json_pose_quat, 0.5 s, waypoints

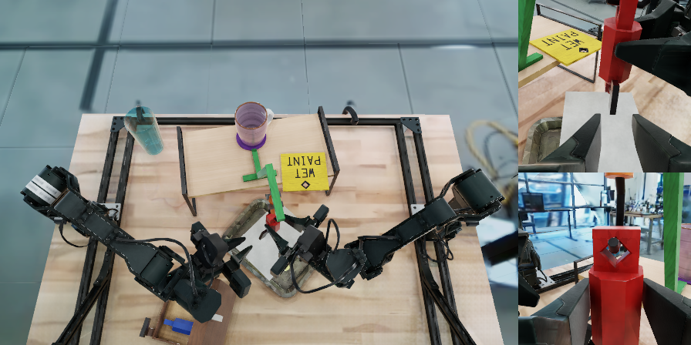R -47 -19 247, 63 78 0, 78 -63 0, 34. L -95 49 224, 58 -73 -37, -74 -66 14, 21. Camera -312 4 1072, 43 1 -91, 1 -100 -1
{"right": {"position": [-0.047, -0.019, 0.247], "rotation": [0.302, -0.639, -0.306, -0.638], "gripper": 0.034}, "left": {"position": [-0.095, 0.049, 0.224], "rotation": [0.281, 0.769, -0.305, 0.487], "gripper": 0.021}}

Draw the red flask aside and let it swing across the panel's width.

{"right": {"position": [-0.059, -0.031, 0.249], "rotation": [0.290, -0.672, -0.319, -0.602], "gripper": 0.023}, "left": {"gripper": 0.022}}
